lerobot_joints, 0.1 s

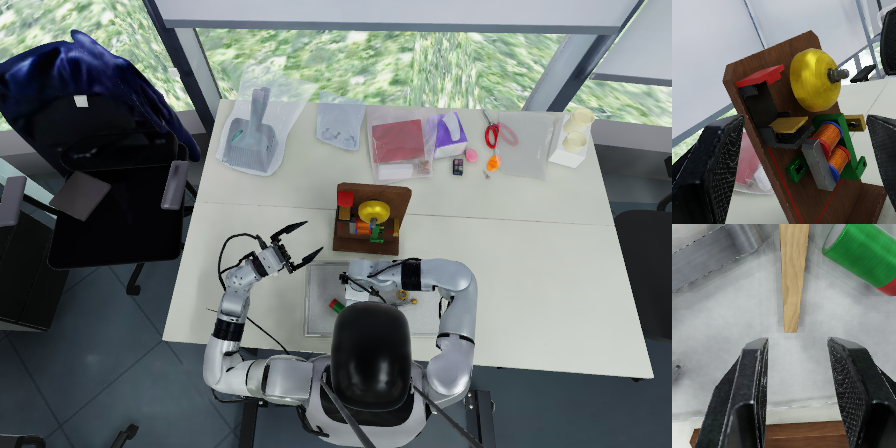R joints -95 -28 87 -8 -6 5 78, 220 13 60, 0 0 -100, 11 99 0, 30. L joints -10 54 12 -18 -48 -4 -45, 286 122 260, 51 -84 18, -76 -54 -36, 60. Camera -33 51 1038, 41 2 -91, 4 -100 -1
{"right_j1.pos": -95.4, "right_j2.pos": -28.2, "right_j3.pos": 86.6, "right_j4.pos": -7.8, "right_j5.pos": -5.9, "right_j6.pos": 4.5, "right_j7.pos": 77.9, "right_grip.pos": 35, "left_j1.pos": -9.7, "left_j2.pos": 54.4, "left_j3.pos": 12.3, "left_j4.pos": -17.9, "left_j5.pos": -47.6, "left_j6.pos": -4.5, "left_j7.pos": -44.9, "left_grip.pos": 72}

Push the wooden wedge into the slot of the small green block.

{"right_j1.pos": -95.2, "right_j2.pos": -28.1, "right_j3.pos": 86.9, "right_j4.pos": -7.7, "right_j5.pos": -6.1, "right_j6.pos": 4.5, "right_j7.pos": 77.7, "right_grip.pos": 34, "left_j1.pos": -9.7, "left_j2.pos": 54.4, "left_j3.pos": 12.3, "left_j4.pos": -17.9, "left_j5.pos": -47.6, "left_j6.pos": -4.5, "left_j7.pos": -44.9, "left_grip.pos": 71}
